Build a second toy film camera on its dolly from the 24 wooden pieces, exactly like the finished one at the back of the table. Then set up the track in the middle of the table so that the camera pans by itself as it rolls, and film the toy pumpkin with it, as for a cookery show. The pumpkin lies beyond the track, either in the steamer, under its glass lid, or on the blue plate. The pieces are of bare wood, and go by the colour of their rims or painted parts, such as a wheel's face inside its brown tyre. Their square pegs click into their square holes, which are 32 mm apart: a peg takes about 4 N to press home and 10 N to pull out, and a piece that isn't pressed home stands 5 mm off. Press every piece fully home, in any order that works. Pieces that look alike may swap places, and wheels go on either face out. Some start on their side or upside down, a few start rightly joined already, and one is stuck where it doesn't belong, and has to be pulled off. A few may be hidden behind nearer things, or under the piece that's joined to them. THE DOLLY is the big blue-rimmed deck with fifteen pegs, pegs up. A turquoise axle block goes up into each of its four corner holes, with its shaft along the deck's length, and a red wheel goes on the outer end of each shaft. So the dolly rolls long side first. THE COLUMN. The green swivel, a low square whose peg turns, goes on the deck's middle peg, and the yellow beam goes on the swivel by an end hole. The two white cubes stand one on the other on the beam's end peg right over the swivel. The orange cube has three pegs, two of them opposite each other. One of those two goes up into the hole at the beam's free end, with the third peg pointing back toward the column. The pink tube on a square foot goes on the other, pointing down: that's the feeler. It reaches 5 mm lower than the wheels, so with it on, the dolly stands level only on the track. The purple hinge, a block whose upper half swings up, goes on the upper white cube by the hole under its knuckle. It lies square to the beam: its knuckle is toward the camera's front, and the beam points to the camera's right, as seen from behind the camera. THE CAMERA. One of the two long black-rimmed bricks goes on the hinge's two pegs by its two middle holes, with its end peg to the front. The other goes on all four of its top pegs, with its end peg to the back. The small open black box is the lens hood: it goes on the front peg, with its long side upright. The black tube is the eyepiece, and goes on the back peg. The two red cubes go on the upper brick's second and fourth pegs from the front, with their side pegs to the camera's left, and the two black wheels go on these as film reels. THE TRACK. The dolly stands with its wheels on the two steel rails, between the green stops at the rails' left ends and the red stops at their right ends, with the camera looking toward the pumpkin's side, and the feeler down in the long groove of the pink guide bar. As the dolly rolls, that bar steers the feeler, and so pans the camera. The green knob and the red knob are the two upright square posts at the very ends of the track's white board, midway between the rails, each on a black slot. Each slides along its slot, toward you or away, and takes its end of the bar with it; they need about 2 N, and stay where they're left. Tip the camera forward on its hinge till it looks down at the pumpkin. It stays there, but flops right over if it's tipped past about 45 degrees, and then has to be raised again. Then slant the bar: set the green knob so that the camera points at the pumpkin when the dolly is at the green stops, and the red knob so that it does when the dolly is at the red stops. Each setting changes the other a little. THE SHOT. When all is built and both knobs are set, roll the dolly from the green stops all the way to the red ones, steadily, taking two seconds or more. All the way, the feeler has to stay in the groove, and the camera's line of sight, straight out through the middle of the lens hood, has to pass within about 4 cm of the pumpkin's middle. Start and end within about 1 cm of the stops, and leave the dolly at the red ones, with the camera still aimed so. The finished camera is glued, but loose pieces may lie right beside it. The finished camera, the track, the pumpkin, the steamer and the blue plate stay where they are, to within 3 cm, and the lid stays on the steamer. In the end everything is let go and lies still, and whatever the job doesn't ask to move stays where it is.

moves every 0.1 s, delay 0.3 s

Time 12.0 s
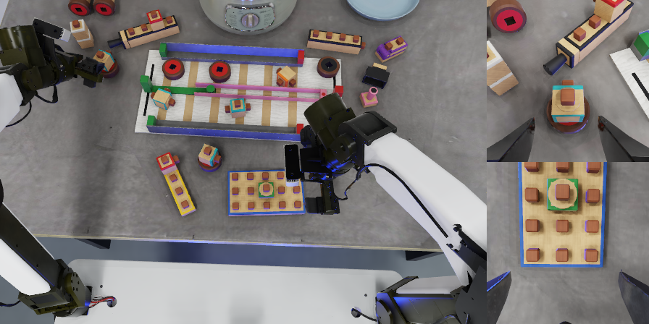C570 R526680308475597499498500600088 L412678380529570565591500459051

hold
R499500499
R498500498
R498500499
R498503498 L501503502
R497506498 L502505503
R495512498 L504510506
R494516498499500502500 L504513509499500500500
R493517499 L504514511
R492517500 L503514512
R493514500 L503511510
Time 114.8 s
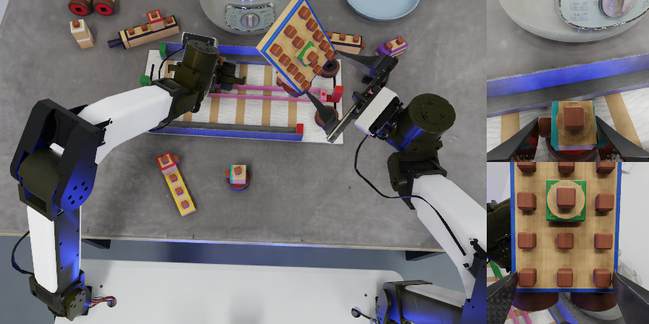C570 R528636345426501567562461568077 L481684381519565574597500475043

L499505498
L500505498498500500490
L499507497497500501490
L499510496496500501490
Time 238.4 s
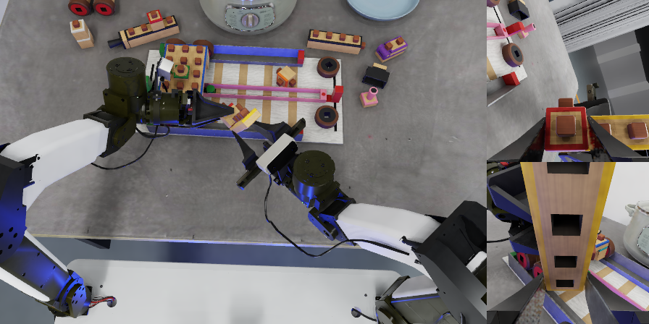C570 R493659331432515572571489570031 L491655334598518502518407467031

R507522497494501495490 L489492524507490501490
R508524497494502494490 L488492527508489501490
R508525497493502494490 L487491529508488501490
R509526497493502493490 L486490531509487501490
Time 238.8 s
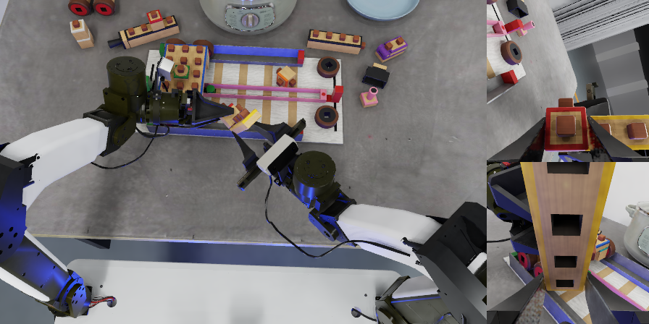C570 R493659330431514571571489570031 L491655334598518501517407468031

R509527496492502493490 L485490531509487501490
R509528496492502493490 L485490532509487501490
R509528496492502493490 L485490532509486501490
R509528496492502493490 L485490532509486501490
R509528496492502493490 L485490532509486501490
R508528496492502493490 L485490532509486501490
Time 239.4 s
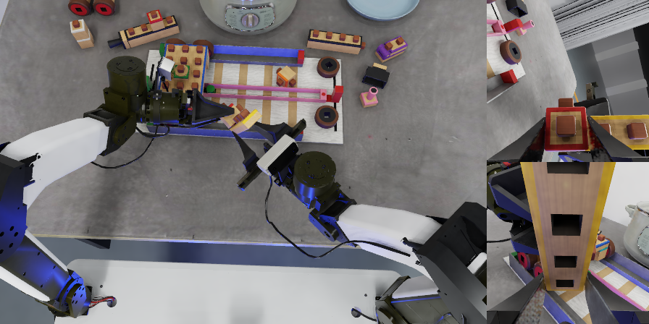C570 R493659330432514572571489570031 L491655334598518501517407468031

R509528496492502493490 L485490532509486501490
R509527496492502493490 L485490532509486501490
R508528496492502493490 L485490532509486501490
R509528496492502493490 L485490532509486501490
R509529496492502493490 L484490533509486501490
R509530496492502493490 L484489534510486501490
R510531495491502492490 L483488536510485501490
R511533494491502492490 L481487538511484501490
R512536493490502491490 L480486540511483502490
R513538493490502491490 L478486543512482502490
R513539493489502491490 L478486543512482502490
R513541492489502490490 L477486545512481502490
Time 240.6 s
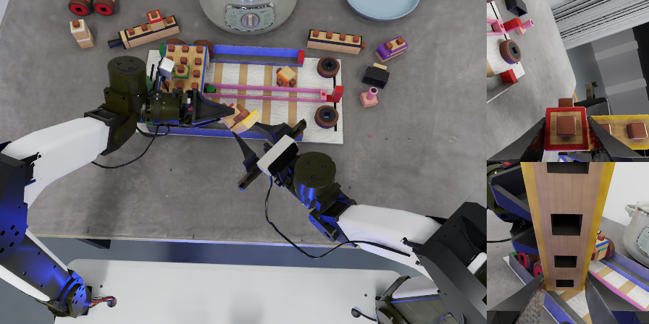C570 R493659330432514572571489570031 L492655334598518500517407468031

R514544492488502489490 L475485548513480502490
R515544492488502489490 L475485548513479502490
R515545492487502489490 L474485549513479502490
R514545492487502489490 L474485549513479502490
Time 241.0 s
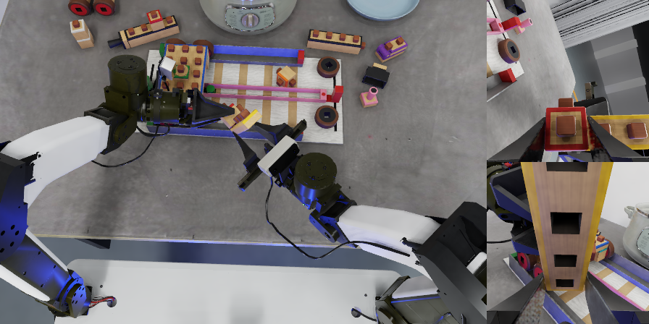C570 R493659330432513572571489570031 L492655334598518499516407468031

R514545492487502489490 L474485549513479502490
R514545491487502489490 L474485549513478502490
R514545491487502489490 L474485549513478502490
R514545492487502489490 L474485549513478502490
R514545492487502489490 L474485549513478502490
R514545491487502489490 L474485549513478502490
R514545491487502489490 L474485549513478502490
R514543492488502489490 L475486547513479502490
R513542492488502489490 L476486545512479502490
R513540492489502490490 L476486544512480502490
R513539493489503490490 L477487543512480502490
R512537493489503490490 L478488541511481502490
R512536494490503491490 L478488540511481502490
R512535495490503491490 L479488539511481502490
R511533495491503491490 L480489538510482502490
